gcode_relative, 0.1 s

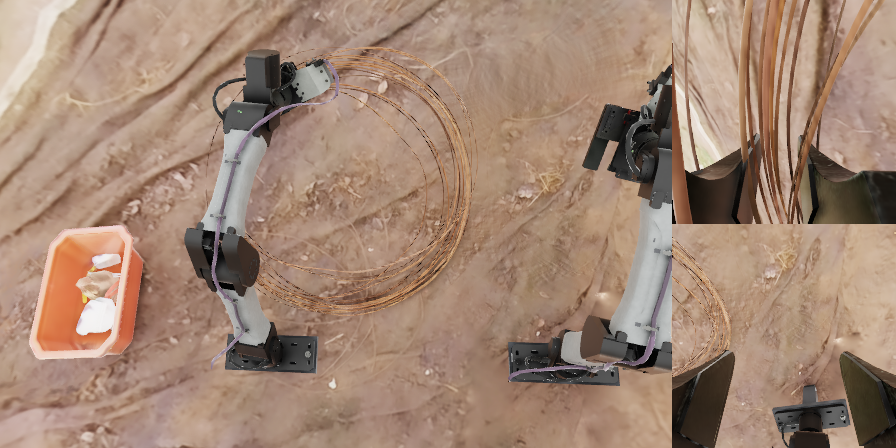R 320 -359 643, 55 -4 -83, -25 -96 -12, 87. L 537 277 541, 68 -1 -73, -67 -41 -62, 29. Camera -33 -64 1575, 25 18 -95, 4 -98 -18

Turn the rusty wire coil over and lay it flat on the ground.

T2 G91 G1 X-0.3 Y-0.5 Z-1.2 A0.0 B0.3 C0.0 S0.0
